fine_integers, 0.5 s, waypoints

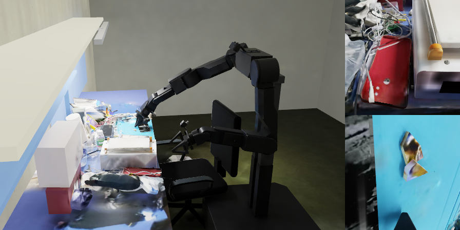R 634 -372 14, 59 1 -80, 79 17 59, 0. L 448 229 135, 94 0 -35, -1 -100 -2, 99. Camera 614 1724 848, -10 -93 -34, -99 11 0
63418,-37231,1400,16755,19984,5672,0,44838,22945,13530,-25764,218,-17811,9936

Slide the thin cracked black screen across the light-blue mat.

62682,-37371,1052,16773,20007,5567,0,44838,22945,13530,-25764,218,-17811,9936
